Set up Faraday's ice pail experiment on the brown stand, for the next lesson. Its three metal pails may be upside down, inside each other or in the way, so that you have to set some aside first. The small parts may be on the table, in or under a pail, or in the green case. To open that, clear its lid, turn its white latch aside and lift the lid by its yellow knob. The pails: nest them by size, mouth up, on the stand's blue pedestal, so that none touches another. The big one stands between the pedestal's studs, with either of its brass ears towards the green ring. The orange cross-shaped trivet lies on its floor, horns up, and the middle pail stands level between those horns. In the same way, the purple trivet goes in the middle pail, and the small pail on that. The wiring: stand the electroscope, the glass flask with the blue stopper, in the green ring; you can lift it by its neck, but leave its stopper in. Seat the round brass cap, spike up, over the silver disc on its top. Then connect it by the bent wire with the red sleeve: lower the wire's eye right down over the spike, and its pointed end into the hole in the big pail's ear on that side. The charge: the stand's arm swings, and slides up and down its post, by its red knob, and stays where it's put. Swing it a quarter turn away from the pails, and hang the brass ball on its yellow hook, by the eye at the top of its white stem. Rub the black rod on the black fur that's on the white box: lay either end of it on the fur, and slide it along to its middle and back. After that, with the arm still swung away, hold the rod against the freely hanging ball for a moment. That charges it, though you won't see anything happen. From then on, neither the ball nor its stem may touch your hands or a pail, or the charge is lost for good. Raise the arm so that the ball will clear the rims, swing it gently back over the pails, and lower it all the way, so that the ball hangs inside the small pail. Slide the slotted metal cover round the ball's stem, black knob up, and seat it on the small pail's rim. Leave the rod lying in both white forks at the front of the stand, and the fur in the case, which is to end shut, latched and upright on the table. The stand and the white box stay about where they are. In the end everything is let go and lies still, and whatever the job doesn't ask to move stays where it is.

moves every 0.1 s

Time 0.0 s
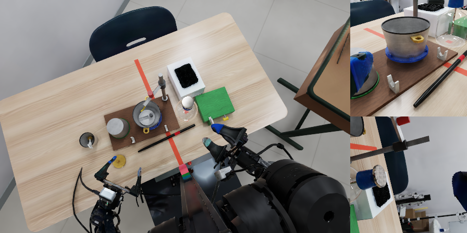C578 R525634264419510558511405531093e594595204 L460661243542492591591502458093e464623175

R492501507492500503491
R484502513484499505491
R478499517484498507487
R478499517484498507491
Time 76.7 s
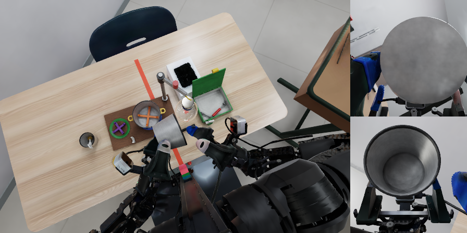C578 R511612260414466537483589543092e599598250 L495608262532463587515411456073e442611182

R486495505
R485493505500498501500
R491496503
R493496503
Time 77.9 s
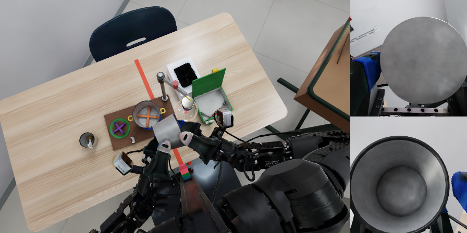C578 R502608264413466536483589543092e595604251 L495608262532462587515411456073e442611182

hold
R499499500500500500472
R500499500500500500472
R500500500500500500479
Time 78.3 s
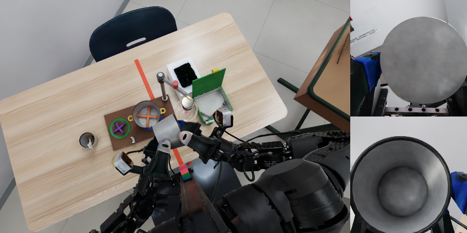C578 R502608264413466536483589543086e595604251 L495608262532463587515411456073e442611182

R499500501500500500479
R500500501500500500479
hold
hold
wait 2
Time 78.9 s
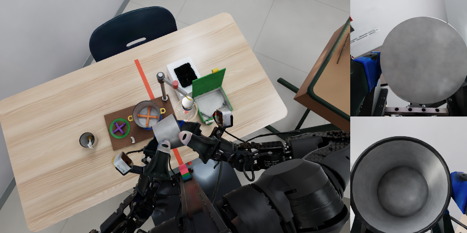C578 R501608264413466536483589543086e595604251 L495608262532463587515411456073e442611182

L500500500501500500520
L500500500501500500520
L500501500500500500515
L498503502
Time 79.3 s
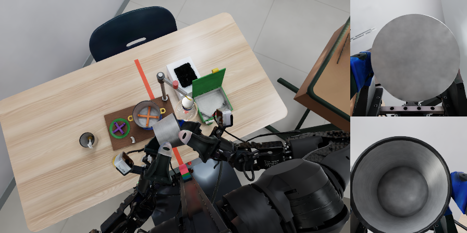C578 R501609265413467536484589543086e595604251 L495607262533461586514412455092e442611182

L498503501
L498502501
L499501501
L494507488
L489513475499500501500
